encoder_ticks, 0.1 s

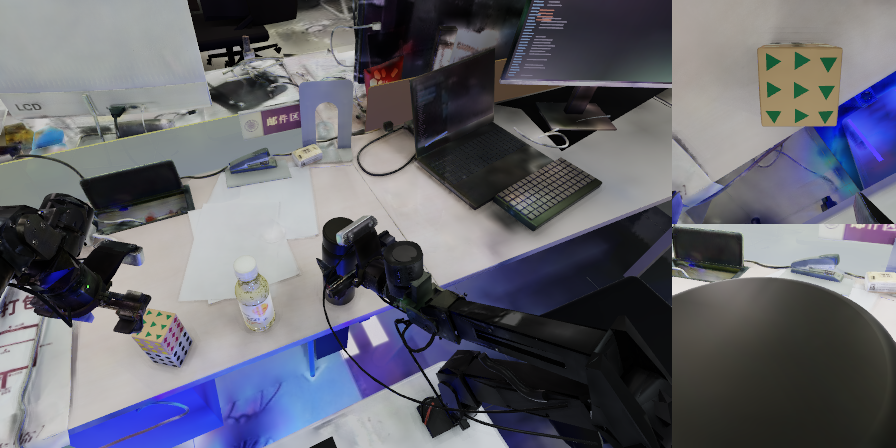R joints 19 53 15 23 1 0, 310 -208 150, 92 28 -28, 29 -96 0, 87. L joints -21 96 96 -84 1 16, 298 188 191, 7 -5 -100, -59 -81 0, 87. Camera -109 -6 750, 60 -28 -75, -41 -91 1
2266,2652,2219,2309,2059,2044,87,1813,3139,3145,1094,2055,2227,87

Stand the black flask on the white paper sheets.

2269,2602,2215,2261,2068,2045,87,1813,3139,3145,1094,2055,2227,88
